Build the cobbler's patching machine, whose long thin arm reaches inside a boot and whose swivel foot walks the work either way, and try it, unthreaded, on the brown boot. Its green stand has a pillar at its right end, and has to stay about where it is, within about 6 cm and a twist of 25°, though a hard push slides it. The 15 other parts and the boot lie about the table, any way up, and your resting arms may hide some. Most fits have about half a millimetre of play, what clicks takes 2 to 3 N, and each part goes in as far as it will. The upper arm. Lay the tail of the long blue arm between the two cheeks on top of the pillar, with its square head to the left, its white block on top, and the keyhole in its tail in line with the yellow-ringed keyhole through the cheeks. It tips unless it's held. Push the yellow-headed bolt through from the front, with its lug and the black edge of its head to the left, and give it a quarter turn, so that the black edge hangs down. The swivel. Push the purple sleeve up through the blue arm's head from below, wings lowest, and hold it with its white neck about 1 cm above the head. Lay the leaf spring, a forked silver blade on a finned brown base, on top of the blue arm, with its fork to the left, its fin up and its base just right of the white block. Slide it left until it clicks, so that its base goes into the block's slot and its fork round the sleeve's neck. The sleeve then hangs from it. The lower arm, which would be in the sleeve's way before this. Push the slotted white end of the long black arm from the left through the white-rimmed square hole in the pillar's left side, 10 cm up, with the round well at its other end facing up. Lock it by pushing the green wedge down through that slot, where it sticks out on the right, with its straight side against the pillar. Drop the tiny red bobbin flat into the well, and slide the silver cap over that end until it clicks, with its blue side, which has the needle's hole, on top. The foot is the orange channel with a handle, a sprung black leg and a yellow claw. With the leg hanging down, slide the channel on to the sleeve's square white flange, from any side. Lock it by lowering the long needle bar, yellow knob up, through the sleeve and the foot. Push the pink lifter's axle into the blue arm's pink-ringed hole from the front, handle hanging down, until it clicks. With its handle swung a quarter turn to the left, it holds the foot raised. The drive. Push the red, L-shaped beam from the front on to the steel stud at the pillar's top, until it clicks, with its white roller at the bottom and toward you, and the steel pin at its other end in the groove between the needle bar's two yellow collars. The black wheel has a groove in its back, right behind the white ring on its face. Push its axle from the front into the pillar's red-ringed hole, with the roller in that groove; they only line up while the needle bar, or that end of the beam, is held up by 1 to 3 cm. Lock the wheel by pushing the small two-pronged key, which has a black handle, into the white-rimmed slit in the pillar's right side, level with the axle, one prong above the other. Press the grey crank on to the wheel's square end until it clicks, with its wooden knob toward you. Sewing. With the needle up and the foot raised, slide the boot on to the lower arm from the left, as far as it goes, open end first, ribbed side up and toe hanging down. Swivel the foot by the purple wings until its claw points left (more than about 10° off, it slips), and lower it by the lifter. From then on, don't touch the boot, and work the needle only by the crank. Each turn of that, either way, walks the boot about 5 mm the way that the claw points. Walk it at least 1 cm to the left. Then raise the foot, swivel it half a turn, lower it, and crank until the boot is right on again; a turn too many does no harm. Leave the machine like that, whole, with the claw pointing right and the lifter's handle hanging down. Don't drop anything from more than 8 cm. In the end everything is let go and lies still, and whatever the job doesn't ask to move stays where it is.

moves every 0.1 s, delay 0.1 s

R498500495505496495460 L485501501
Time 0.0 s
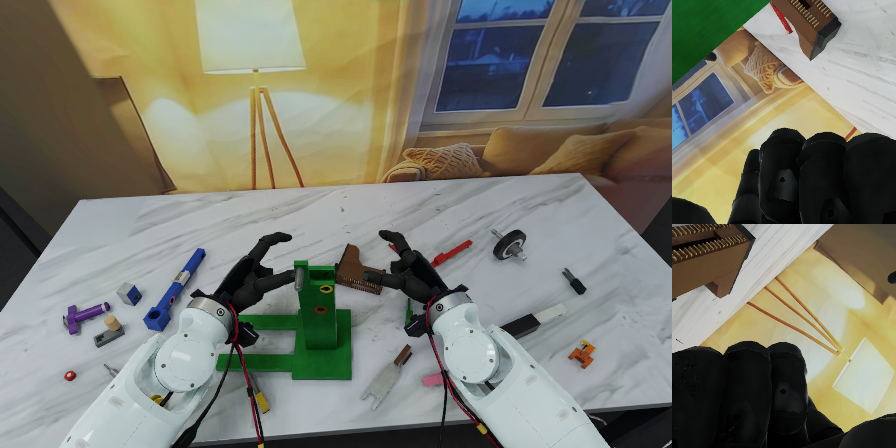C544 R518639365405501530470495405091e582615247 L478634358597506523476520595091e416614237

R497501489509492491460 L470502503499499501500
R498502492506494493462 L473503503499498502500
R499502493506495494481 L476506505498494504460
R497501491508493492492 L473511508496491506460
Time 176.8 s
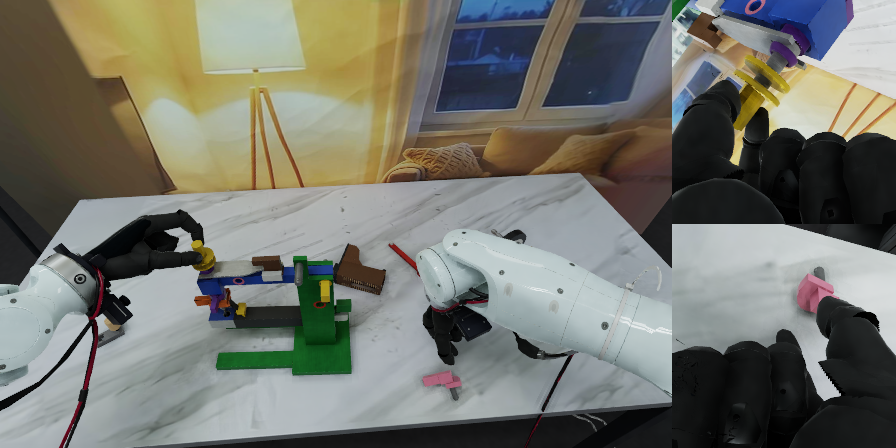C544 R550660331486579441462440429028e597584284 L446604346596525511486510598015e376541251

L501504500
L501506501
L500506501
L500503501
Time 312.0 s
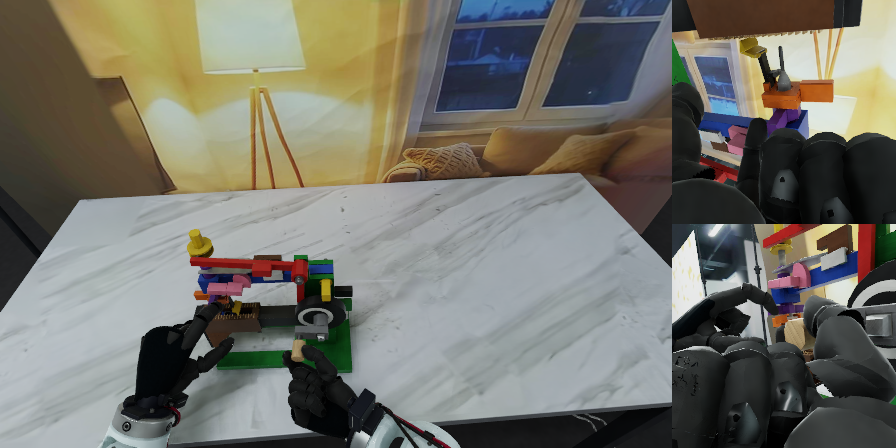C544 R483636320473454585590456505016e574618226 L448637334574529561475428565045e413611216

L480496499485510495500
L481497502485509496500
L482495507485509496500
L484495510485510496500
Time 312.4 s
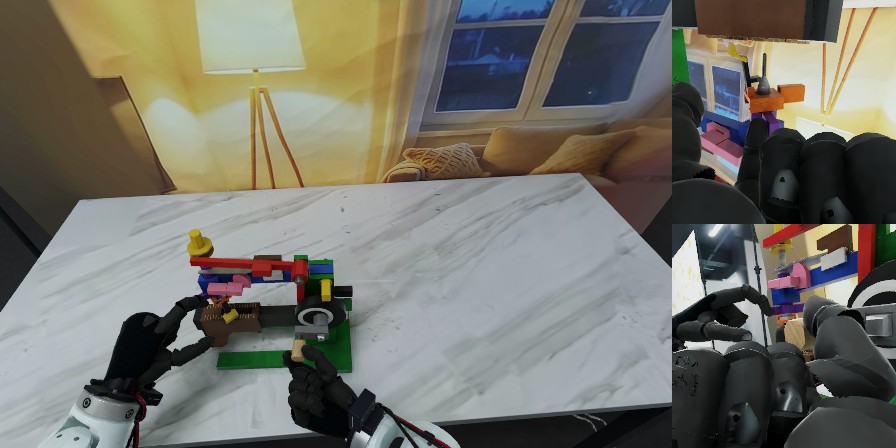C544 R483636320473454585590456505016e574618226 L441636334584534543479447582045e404605216

L487494514485510496500
L490494516485509496500
L494493517486509496500
L498493518486510495500
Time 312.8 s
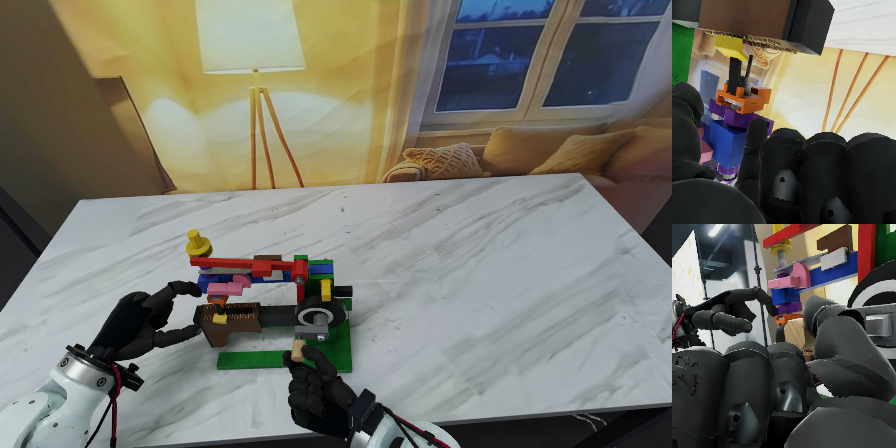C544 R483636320473454585590456505016e574618226 L437635340592533521489471595045e397601223

L499496511492506497500
L501496510493505499500
L504498508490506497500
L504495510491506497500
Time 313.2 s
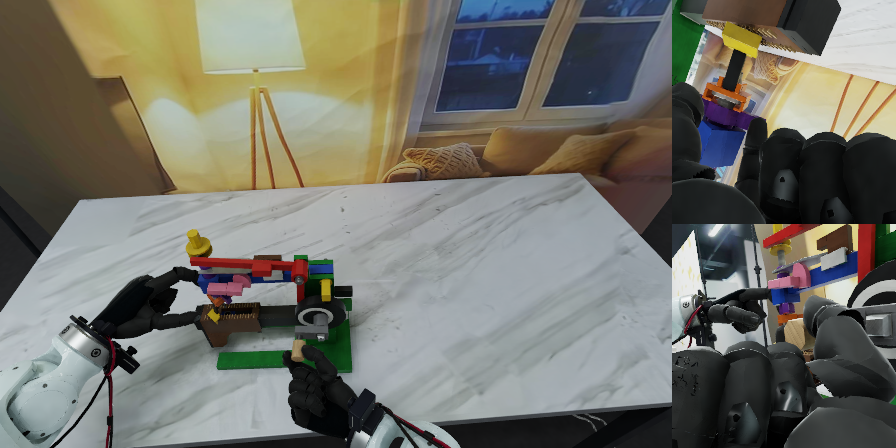C544 R483636320473454585590456505016e574618226 L438633344595530508497486599045e394600230

L502497506495504499500
L503498504496503499500
L504498504494504498500
L505498504493505498500
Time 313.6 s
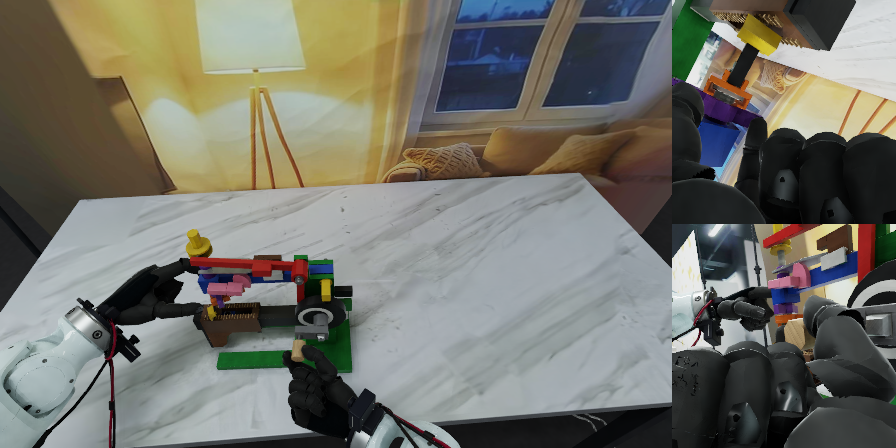C544 R483636320473454585590456505016e574618226 L439633346596527501501493600045e393599234

L505497505493504498500
L504497504495503499500
L501498503
hold
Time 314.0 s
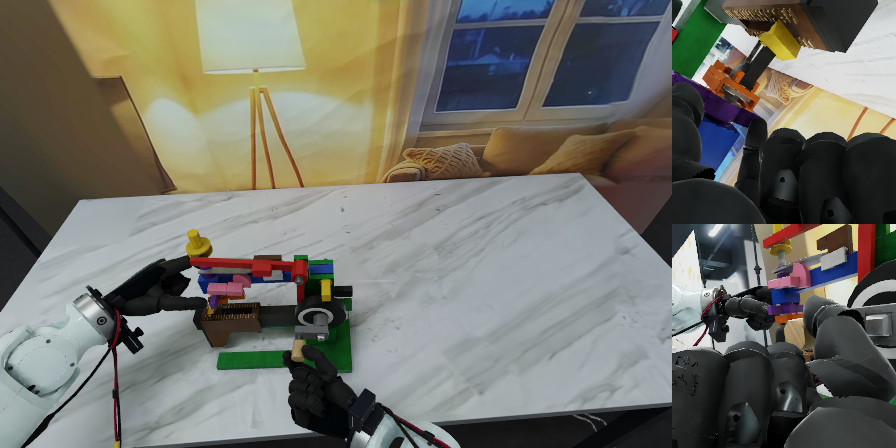C544 R483636320473454585590456505016e574618226 L441632347597525494506501600045e393598238

hold
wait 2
L487497500
L475494502
L473489493502495499500
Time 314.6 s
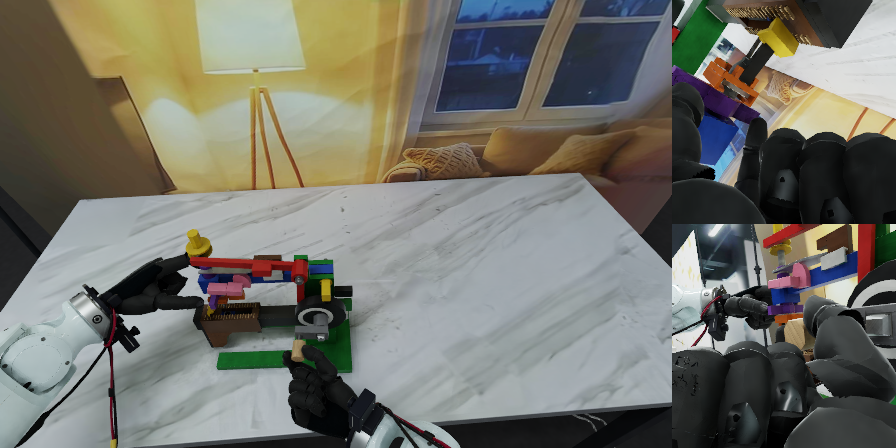C544 R483636320473454585590456505016e574618226 L438631347597524493507501600045e392597237

L478484482505489497500
L492487468506486497500
L501489462506485497500
L506494472503492498500
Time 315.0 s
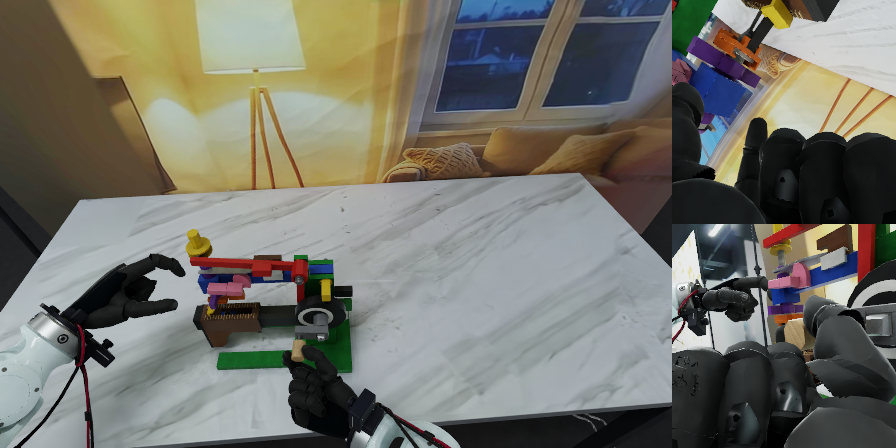C544 R483636320473454585590456505016e574618226 L432624339597520514487492599045e389593223

L510494476504491498500
L513489476508486498500e518507458
L521489471510485496500e526512454
L521489476510486496500
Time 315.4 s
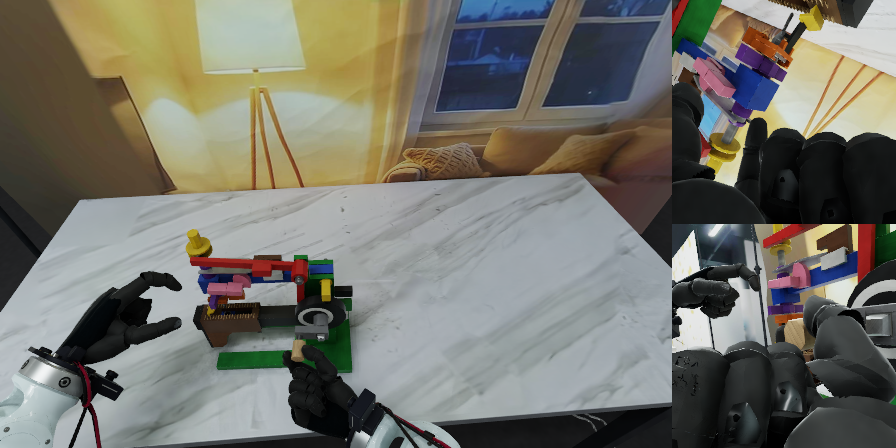C544 R483636320473454585590456505016e574618226 L437621330593516532471482594045e393593209

L515493485505491497500
L514493492505492498500
L514492496507491499500
L516492496507492498500
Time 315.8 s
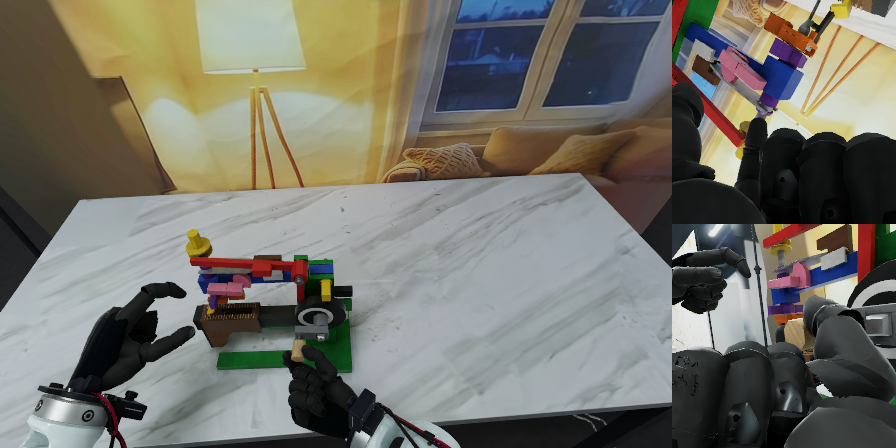C544 R483636320473454585590456505016e574618226 L442618326589512544459474588045e401597201

L511495497504495498500
L513492502506493498500
L517488507509490499500
L514491505506493498500
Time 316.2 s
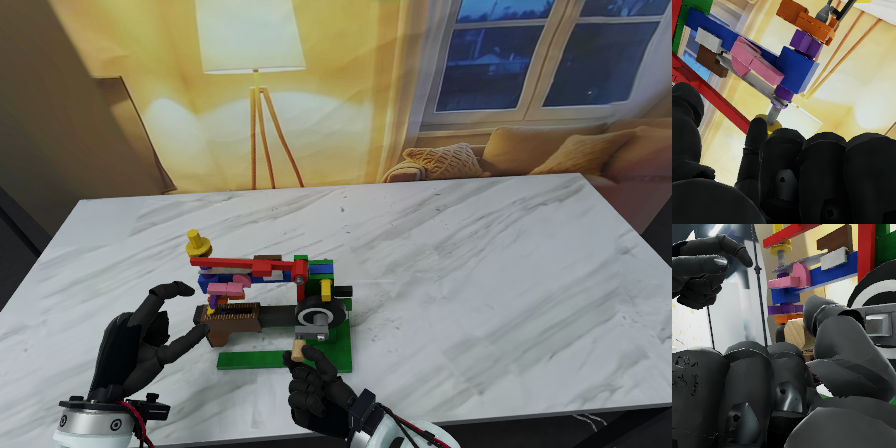C544 R483636320473454585590456505016e574618226 L448615327583506556449466579045e408601199

L506495502502498499500
hold
hold
hold
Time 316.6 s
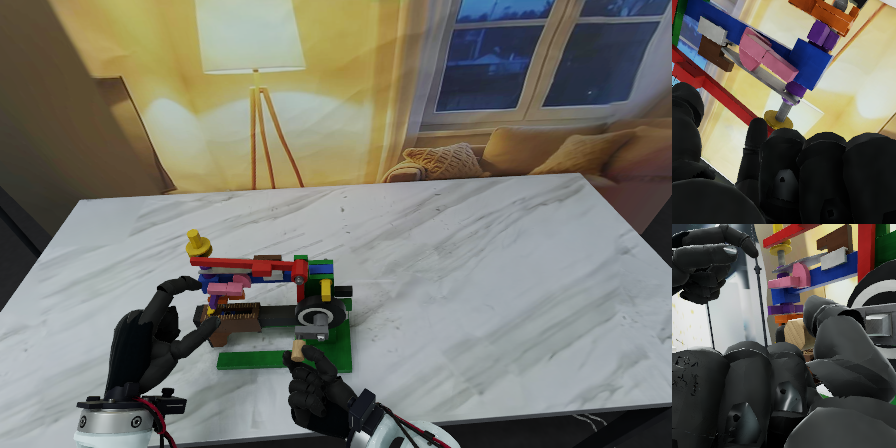C544 R483636320473454585590456505016e574618226 L450614327582504558447465577045e412604200

hold
L502509507
L506518515
L506522517
L504521515501501499500
L500521508502501498500
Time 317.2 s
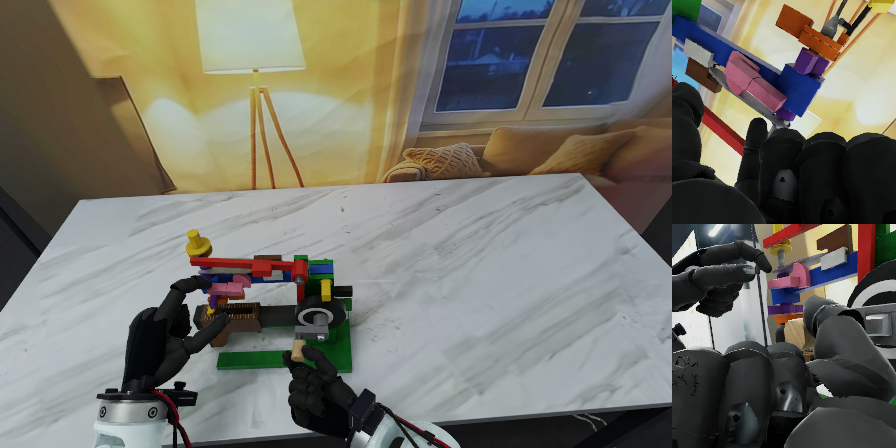C544 R483636320473454585590456505016e574618226 L451621333582504557448464577045e414608206

L498521503502502498500
L500522501
L502523501501502499500
L503513500
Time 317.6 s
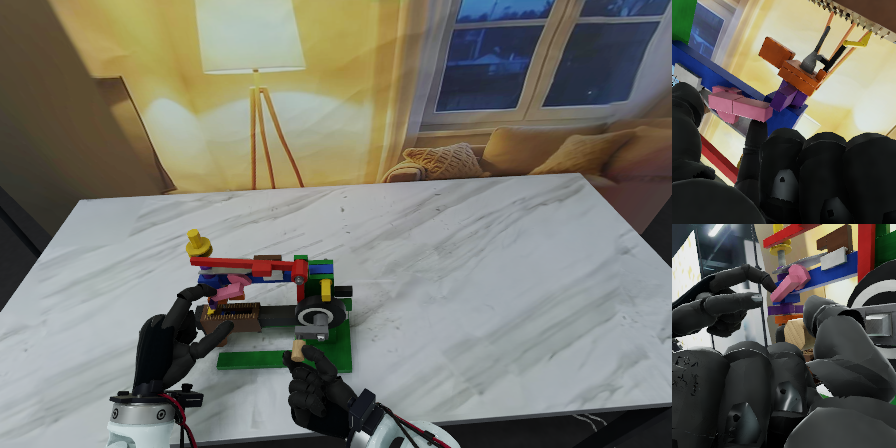C544 R483636320473454585590456505016e574618226 L451629333584500555449463578045e416611210

L505511501
L508510500501501499500
L509511500
L505507500
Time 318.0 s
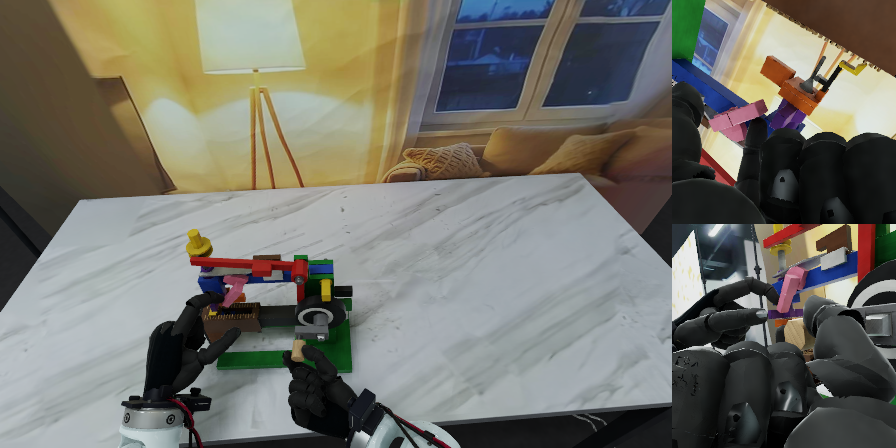C544 R483636320473454585590456505016e574618226 L453632334584499554450463578045e417612213

L505504500501501499500
L506504500
L507505500
L508504500501501499500
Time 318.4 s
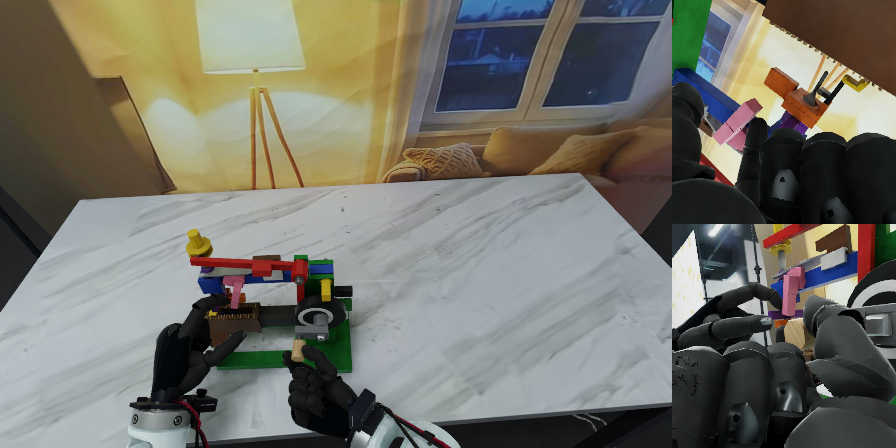C544 R483636320473454585590456505016e574618226 L455634334585498553450462578045e419613214

L508504500
L505503500
L502501499
hold
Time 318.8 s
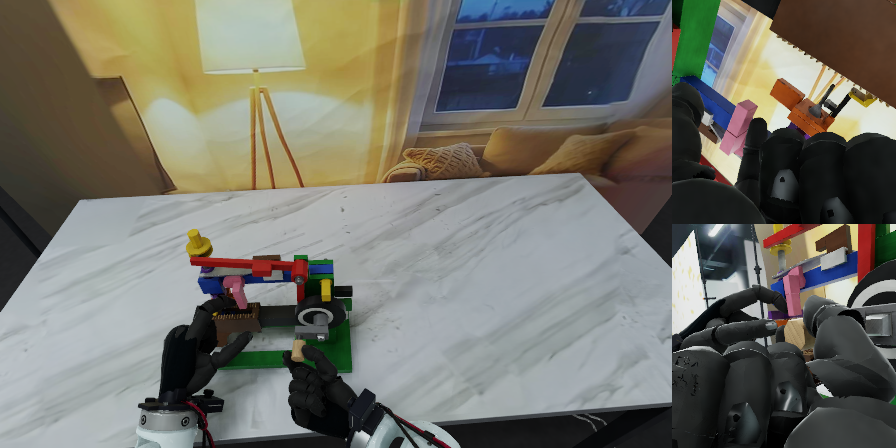C544 R483636320473454585590456505016e574618226 L457636334585498553451462578045e420614215

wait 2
L496500493
L492500488
L490501487
L491501489
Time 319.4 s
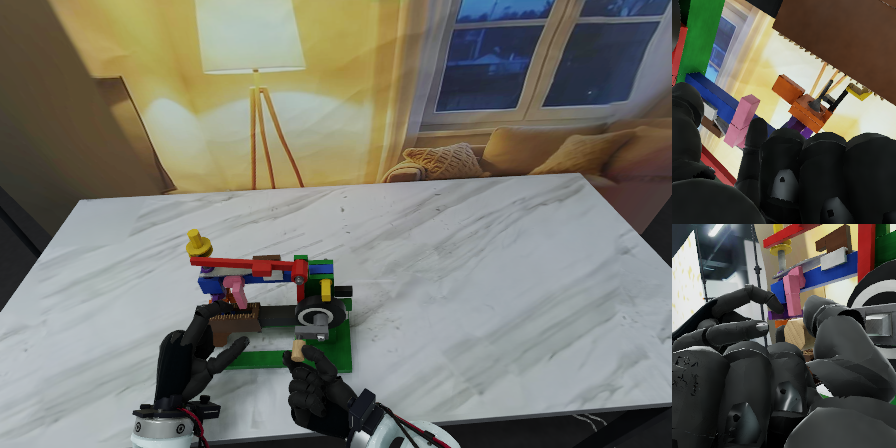C544 R483636320473454585590456505016e574618226 L455635330585497552451462578045e418613213

L493500491
L494500493
L494500494
L494500494
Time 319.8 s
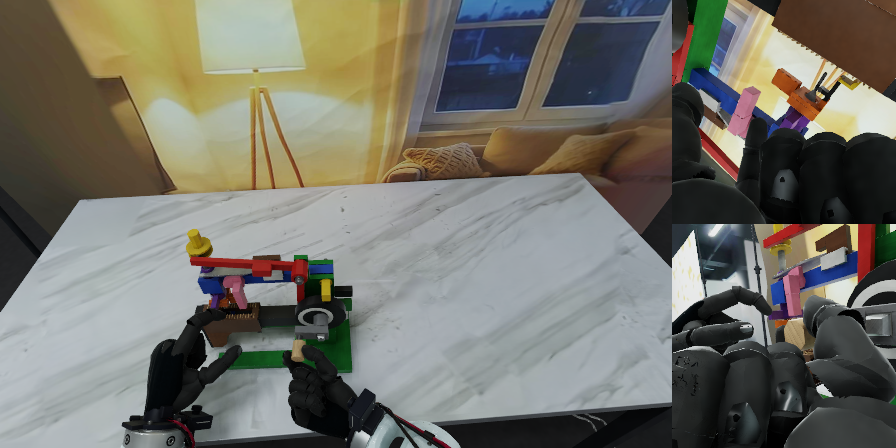C544 R483636320473454585590456505016e574618226 L453636327585497552451462578045e417611210

L494500494
L495500495
L496500497
L498500499
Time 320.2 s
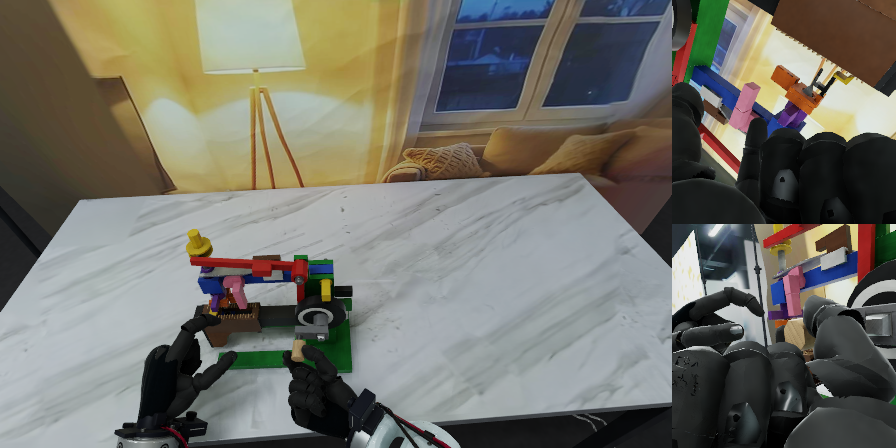C544 R483636320473454585590456505016e574618226 L452636325585497552451462578045e416610209

hold
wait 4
R503494500
R505488501
R513482501
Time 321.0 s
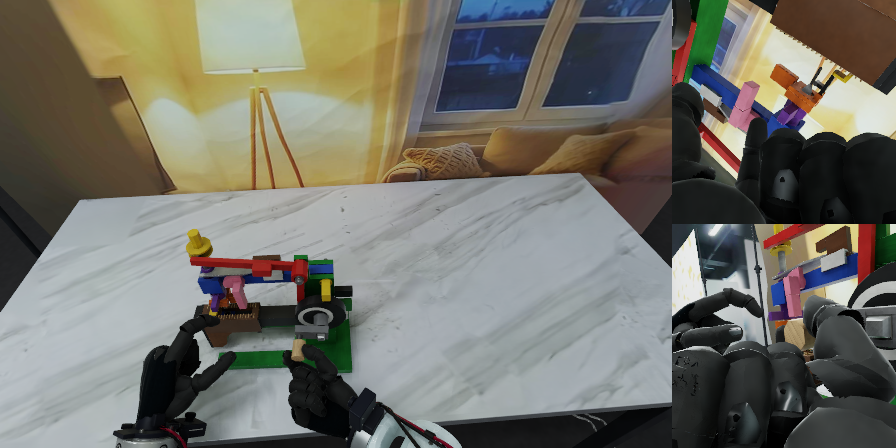C544 R483634320472455585590456506016e576617225 L452636325585497553451462578045e416610209

R520479501
R527486502
R531494502
R531507501
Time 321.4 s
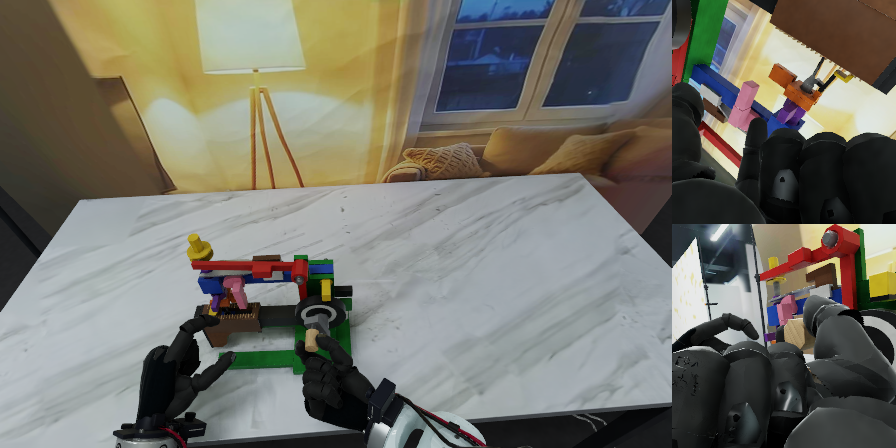C544 R491627321473454584590457506016e581615224 L452636325585497553451462578045e416610209

R529516501
R520525500
R514530501
R502531501
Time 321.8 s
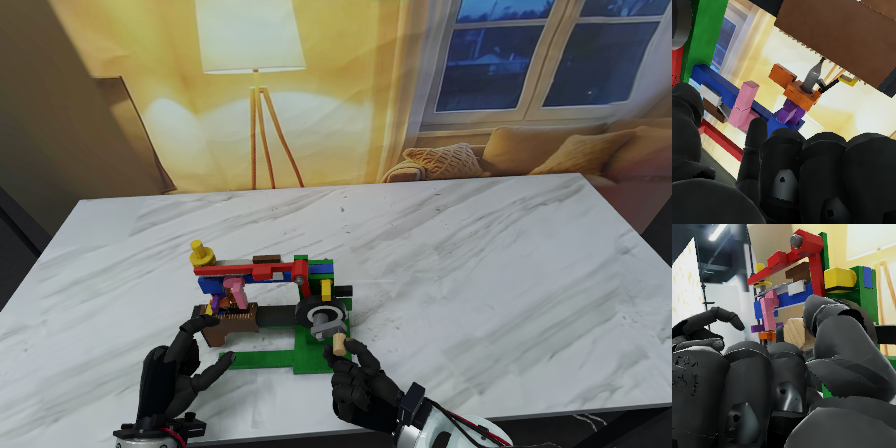C544 R500633321473454584590457505016e585614223 L452636325585497553451462578045e416610209

R492530501
R482525500
R475520500
R471508500
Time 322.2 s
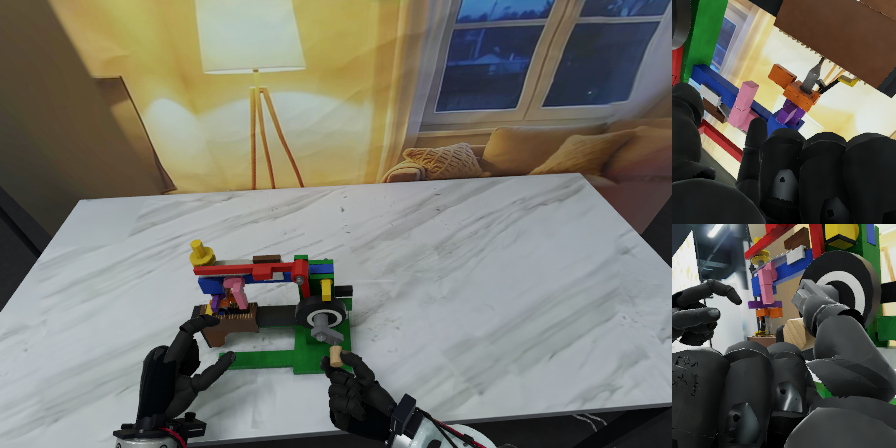C544 R495644321473454584590456505016e580616226 L452636325585497553451462578045e416610209

R469499499
R472486499
R475477499
R486470499
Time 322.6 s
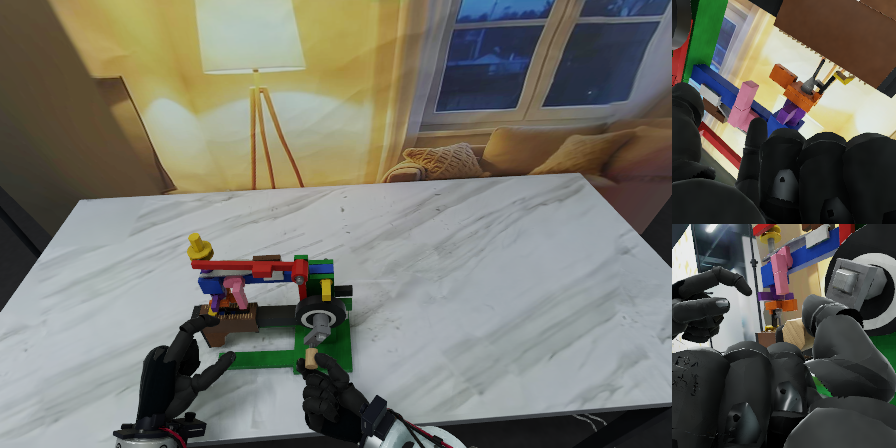C544 R485642321472455585589455505016e575618227 L452636325585497553451462578045e416610209

R495466499
R509468500
R518473501e510495488
R526485501e512494489
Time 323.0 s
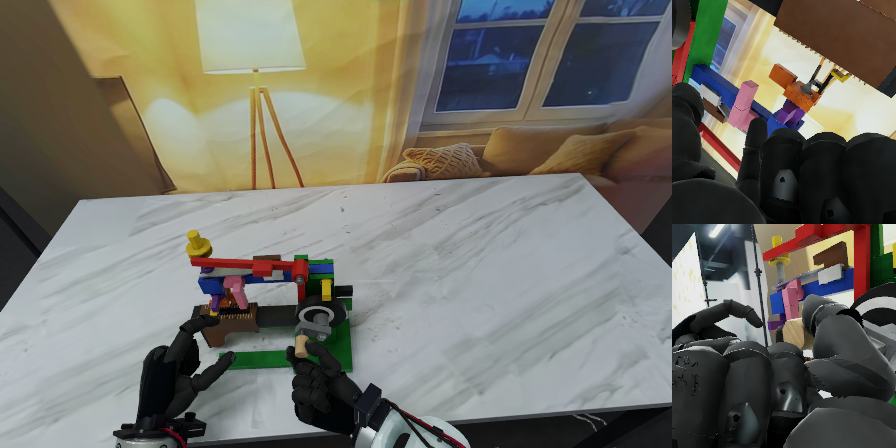C544 R485631320472454584590456506015e577617224 L452636325585497553451462578045e416610209

R530494501
R530507500
R528515500
R520524500
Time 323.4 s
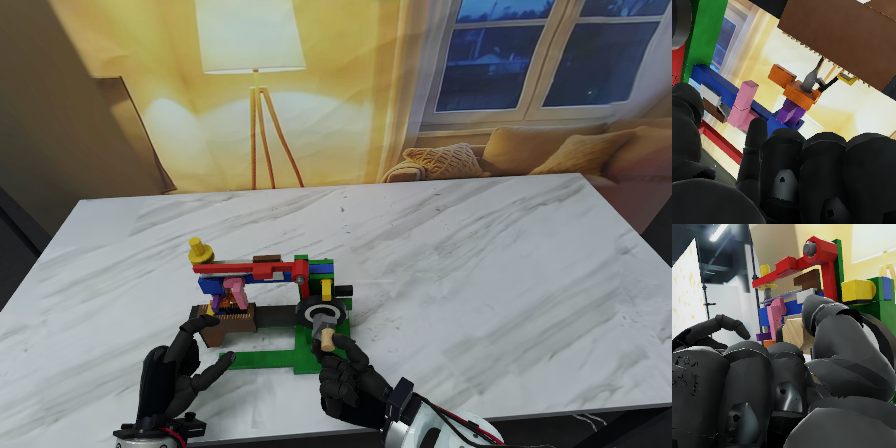C544 R496629321473453584590457505015e582615222 L452636325585497553451462578045e416610209

R513529500
R501530500
R492530500
R482526500
